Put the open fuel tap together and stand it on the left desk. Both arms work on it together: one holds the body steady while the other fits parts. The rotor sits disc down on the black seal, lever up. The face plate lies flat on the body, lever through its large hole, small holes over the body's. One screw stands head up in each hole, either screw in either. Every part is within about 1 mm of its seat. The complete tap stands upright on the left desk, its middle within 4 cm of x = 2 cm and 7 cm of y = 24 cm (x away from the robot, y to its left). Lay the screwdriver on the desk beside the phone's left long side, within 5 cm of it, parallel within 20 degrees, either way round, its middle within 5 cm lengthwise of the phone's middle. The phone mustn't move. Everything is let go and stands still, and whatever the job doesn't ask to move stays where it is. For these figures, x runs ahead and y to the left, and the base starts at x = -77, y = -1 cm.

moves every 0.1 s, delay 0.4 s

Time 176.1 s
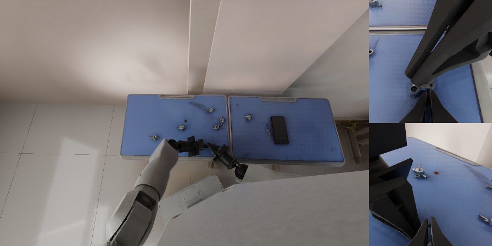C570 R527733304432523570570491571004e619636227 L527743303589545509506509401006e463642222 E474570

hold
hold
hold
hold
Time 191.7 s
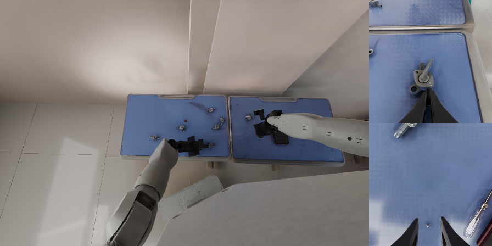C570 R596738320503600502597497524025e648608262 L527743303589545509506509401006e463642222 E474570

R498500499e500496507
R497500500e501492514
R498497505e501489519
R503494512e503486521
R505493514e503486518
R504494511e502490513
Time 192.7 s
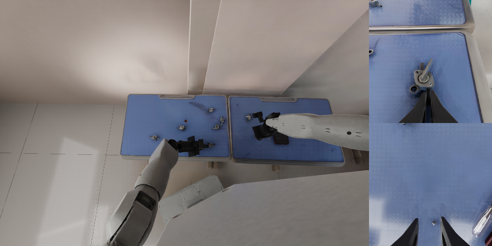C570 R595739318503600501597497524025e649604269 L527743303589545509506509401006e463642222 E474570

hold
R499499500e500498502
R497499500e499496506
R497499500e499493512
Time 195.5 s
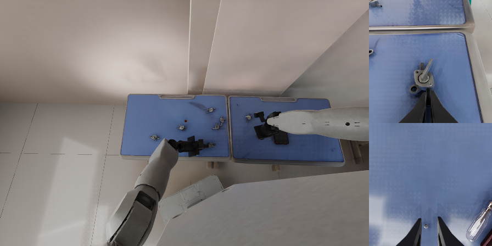C570 R598741317502600497597498523018e648600278 L527743303589545509506509401006e463642222 E474570

hold
R498501497499498500500
R498502495
R497502496
R498501499
hold
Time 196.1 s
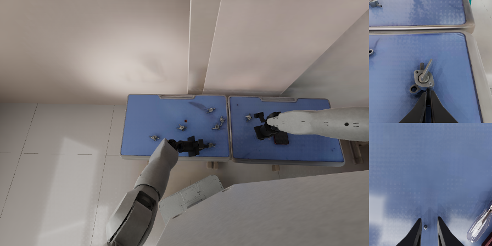C570 R598742316502600496597498524018e647600278 L527743303589545509506509401006e463642222 E474570

hold
hold
hold
R500500498499499500500
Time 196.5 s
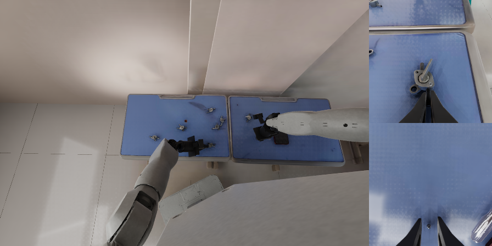C570 R597742315503600496597499525018e647601278 L527743303589545509506509401006e463642222 E474570

R499502497
R500501498
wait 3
R500500499499499501500
R501501498
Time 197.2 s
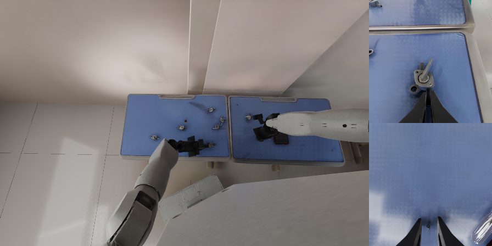C570 R597743315502600495597499526018e647601278 L527743303589545509506509401006e463642222 E474570

hold
hold
hold
hold
hold
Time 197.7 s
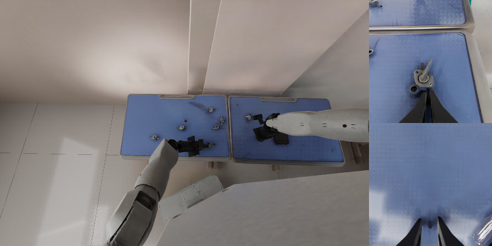C570 R597743314501600494596500526018e647601278 L527743303589545509506509401006e463642222 E474570

hold
hold
hold
hold
hold
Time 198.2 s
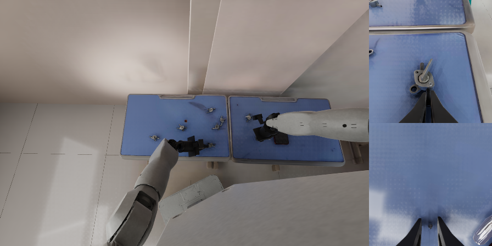C570 R597743314501600493596501527018e646601278 L527743303589545509506509401006e463642222 E474570

R500499500500500499495
R500499501500500499495
R500500500500500500495
R501499501500500500495
R501499501500500499495
R502499501500500499495
R503500501
R502500502
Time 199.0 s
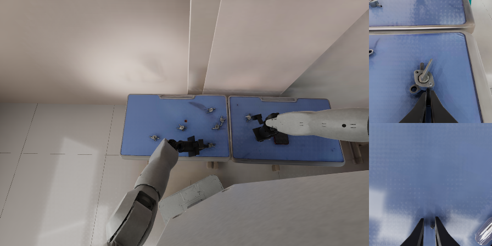C570 R596743314500600493596502527009e646602278 L527743303589545509506509401006e463642222 E474570

R501499502
R502499502
R502500502501500499507
R501500501
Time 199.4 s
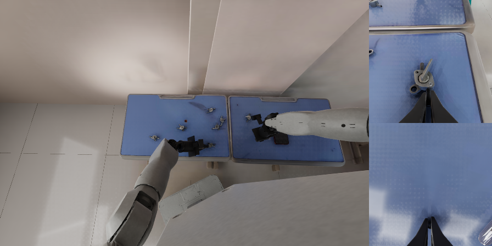C570 R595743314501600492596501527004e646601278 L527743303589545509506509401006e463642222 E474570

R502500502
R503499502
R502499502
R502499502
R501500502
R501500502
R502499502
R503499502
R502499502
R501500502
R501500502
R501499502
R502499503
R498490502503499500500
R495481501505497501500
R484483498508493503500
R476490496512489505500
R470495493514488506500
R466497487512488507500
R467497489512488508500
R468496493513488508500
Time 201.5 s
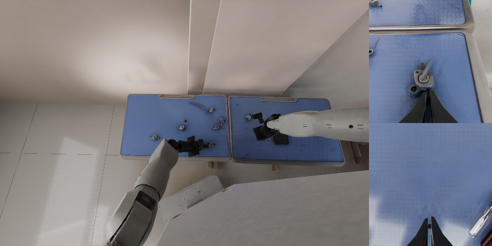C570 R595739317502600505594497533004e649598278 L527743303589545509506509401006e463642222 E474570

R469496493512488508500
R468497491511488509500
R468497491511487510500
R469497492511487510500
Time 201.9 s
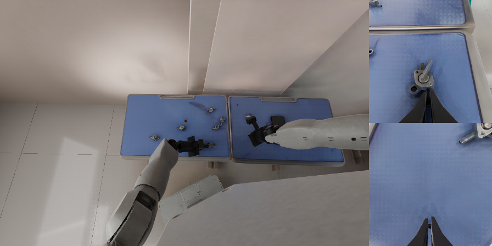C570 R584737316490595528586494550004e650599275 L527743303589545509506509401006e463642222 E474570

R470497493510488510500
R469497493510488511500
R471497494510488511500
R472498494509488511500
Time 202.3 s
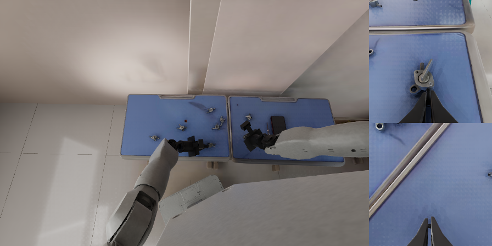C570 R572736314472587542576493565004e649601274 L527743303589545509506509401006e463642222 E474570

R471498494509487512500
R471498495509487512500
R471498495508488512500
R471498495508488513500
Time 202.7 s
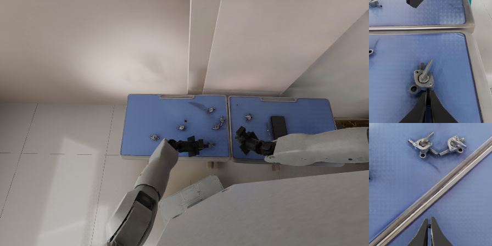C570 R563735313455575548566492574004e647604272 L527743303589545509506509401006e463642222 E474570

R470497497508487513500
R470497498507487513500
R470497499506487514500
R472497499506488513500
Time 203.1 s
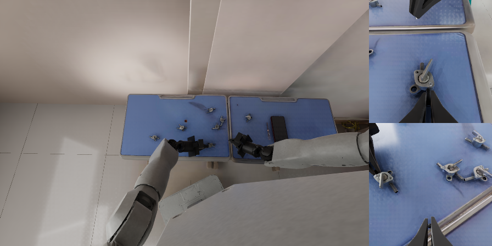C570 R552735309432557547552491585004e643610270 L527743303589545509506509401006e463642222 E474570

R480498499504493508500
R483499499502494506500
R483498498502493507500
R486498499502495505500
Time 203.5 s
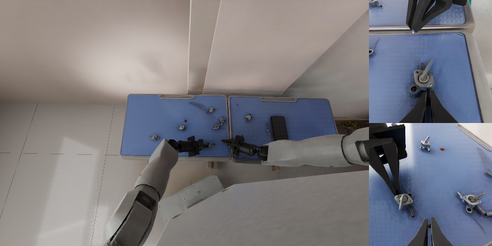C570 R543734309416538538537490592004e637616270 L527743303589545509506509401006e463642222 E474570

R488498500501496504500e491509492
R488498499501495505500e492510490
R490498499500498504500
R494504491499498501500
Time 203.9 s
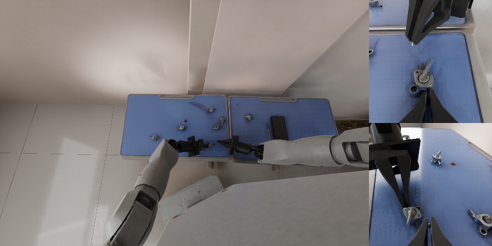C570 R539735309411531533531489594004e632621269 L527743303589545509506509401006e463642222 E474570

R496504493
R494502496500498502500
R494502498e494507491
R493501498e495507489
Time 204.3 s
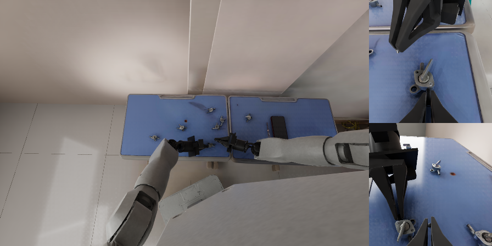C570 R535733310408525530528488595004e629624268 L527743303589545509506509401006e463642222 E474570

R494502496499500501500
R496503491
R497501495
R497498498
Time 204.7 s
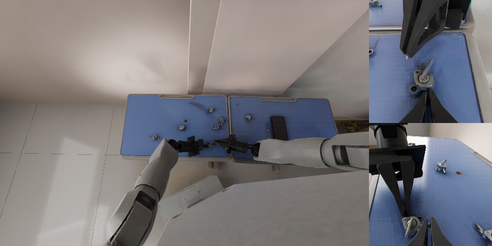C570 R534734311407523530528488595004e627625266 L527743303589545509506509401006e463642222 E474570

R497498499
R497498499
R497498500
R497498500
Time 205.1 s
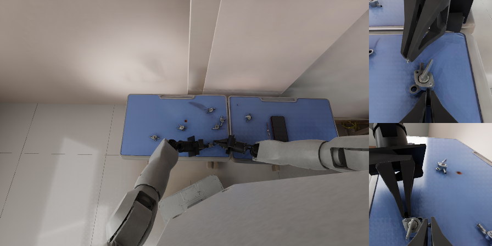C570 R534736309407524529527488596004e626626264 L527743303589545509506509401006e463642222 E474570

R498498500
hold
hold
R499499500e499501498
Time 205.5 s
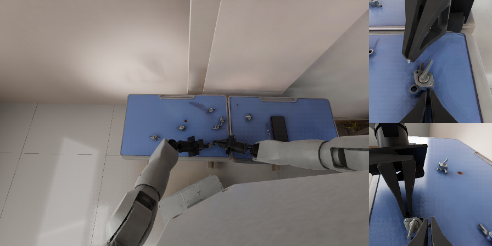C570 R534736308407524528526489596004e626627264 L527743303589545509506509401006e463642222 E474570

R496499499500499501500e498503493
R494499498e496506487
R492499495e495508480
R495501493500500501500e496509475
R500503491e496509473
R502504491499500499500e496508473
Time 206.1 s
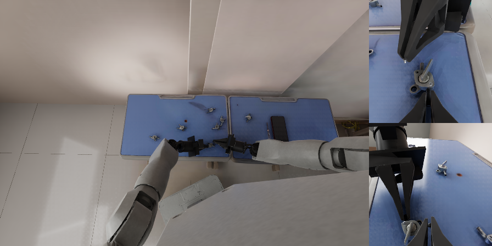C570 R532734310406522527525488596004e626628262 L527743303589545509506509401006e463642222 E474570

R506505492e498506475
R509504492e499503479
R506503493e499502486
R503502497e500500493
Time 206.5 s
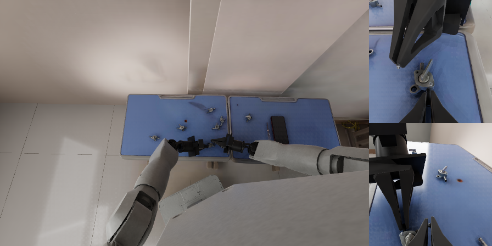C570 R531734309406521527525487596004e624631254 L527743303589545509506509401006e463642222 E474570

R501501498
R499500499
hold
hold
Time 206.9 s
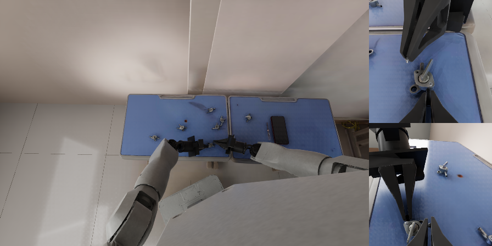C570 R534736308407523527525488596004e624632248 L527743303589545509506509401006e463642222 E474570

R498499500e500500497
R495498500e496503491
R491497501e490507484
R491498498500500501500e485510476
R493500493e482511471
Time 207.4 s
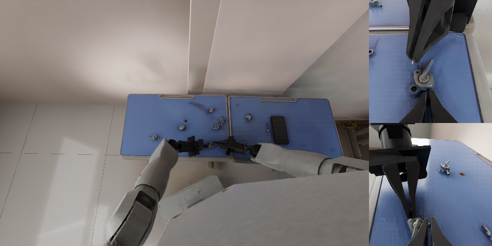C570 R533736307406523527525488596004e623633246 L527743303589545509506509401006e463642222 E474570

R497502491e481510469
R503504490498501500500e483508471
R506505490e487505476
R505505491498501499500e492503484
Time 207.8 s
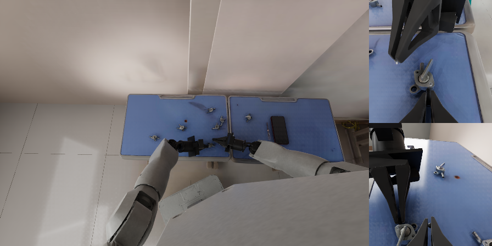C570 R532734311406522527525486596004e620635242 L527743303589545509506509401006e463642222 E474570

R501502495e496501492
R500500497
hold
hold
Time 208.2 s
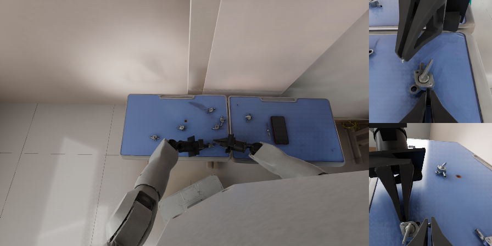C570 R533735308407523527525488596004e614638232 L527743303589545509506509401006e463642222 E474570

hold
hold
R499500500499499499500
R497500500498498499500
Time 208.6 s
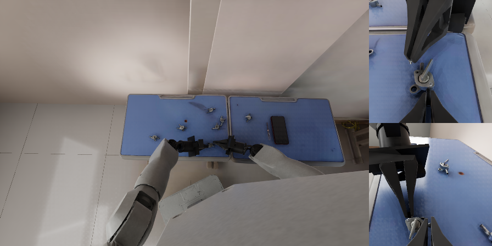C570 R534736308407524528526488596004e613639230 L527743303589545509506509401006e463642222 E474570

R496499500498498499500
R496499501498499499500
R496499501
R498499501
R499498501
R499498501
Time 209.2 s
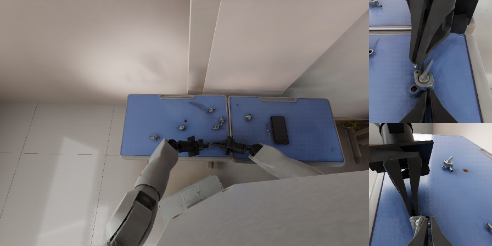C570 R533737306407526525523491597004e613639230 L527743303589545509506509401006e463642222 E474570

hold
R501500501499499499500
R501501500
R502501501
R501501501499499499500
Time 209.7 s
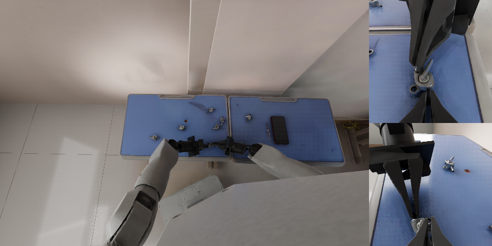C570 R532737306407526525523491597004e613639230 L527743303589545509506509401006e463642222 E474570

R500501501
R500501501499499499500
hold
hold
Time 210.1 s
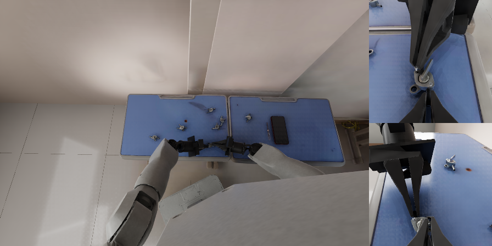C570 R532737306407528523522492597004e613639231 L527743303589545509506509401006e463642222 E474570

hold
hold
R501500500
R502501500498499499500
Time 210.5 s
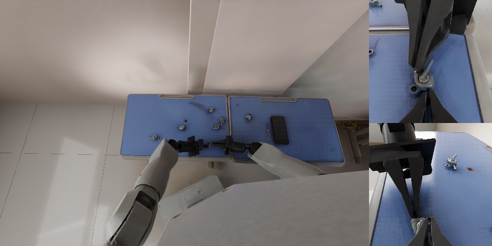C570 R532738306407528522521493598004e613639232 L527743303589545509506509401006e463642222 E474570

R502502500
R502502502499499499500
R501501502
hold
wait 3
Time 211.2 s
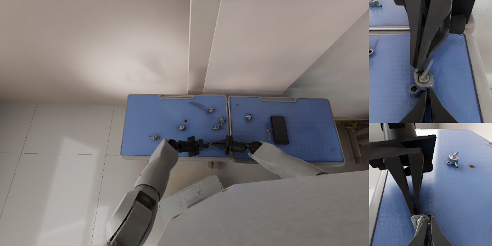C570 R533738306407530520519495598004e613639233 L527743303589545509506509401006e463642222 E474570

R500501499
R499501499
R499502499
R499502499499500499500
R499502499
hold
R500502499
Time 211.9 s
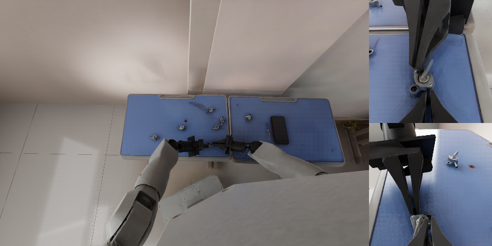C570 R533738307407530520519495598004e613639233 L527743303589545509506509401006e463642222 E474570

hold
hold
hold
hold
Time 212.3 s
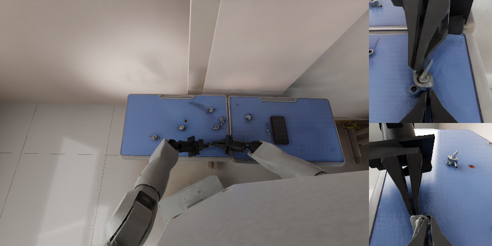C570 R532739307407530520519495598004e613639233 L527743303589545509506509401006e463642222 E474570

hold
R503500500
R505500500499499500500
R504500501
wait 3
R500499501
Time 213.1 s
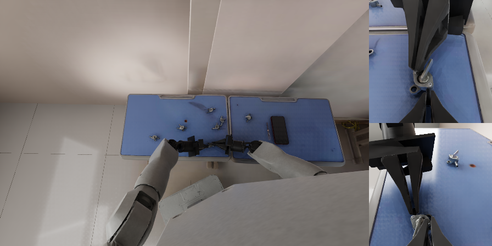C570 R532739307406530518518496598004e613639234 L527743303589545509506509401006e463642222 E474570

R500499501
hold
R500499501
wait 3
R501499499
R502500498499500499500
R501500498
R501500498
hold
R501499498
hold
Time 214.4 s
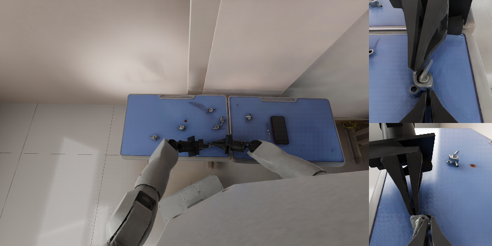C570 R532739307407531518518496598004e613639234 L527743303589545510506509401006e463642222 E474570

hold
hold
hold
hold
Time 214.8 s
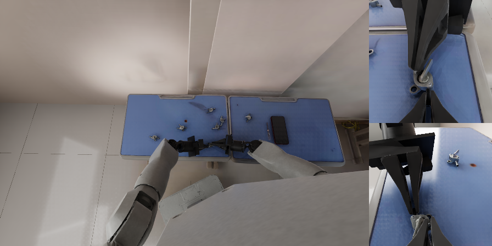C570 R532739307407531518518497598004e613639234 L527743303589545509506509401006e463642222 E474570

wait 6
R499499501499499499500
R499499501
hold
hold
hold
hold
R499499502
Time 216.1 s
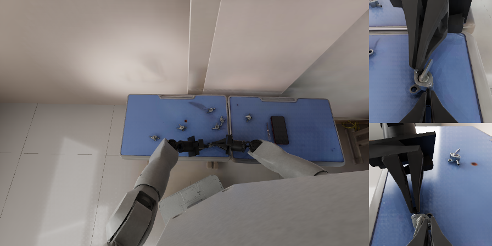C570 R533739307407532517517497598004e614638234 L527743303589545509506509401006e463642222 E474570

R499499504
R499499503
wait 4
R500500500499499499514
R500500500499499499506
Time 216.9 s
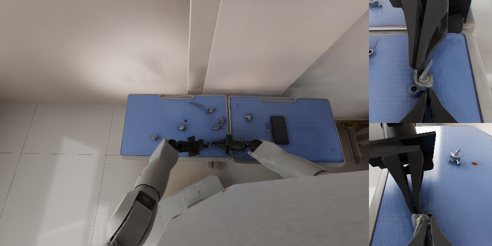C570 R533739307407532517517498599004e614638234 L527743303589545509506509401006e463642222 E474570

hold
R499499498
R499498500
R499498500
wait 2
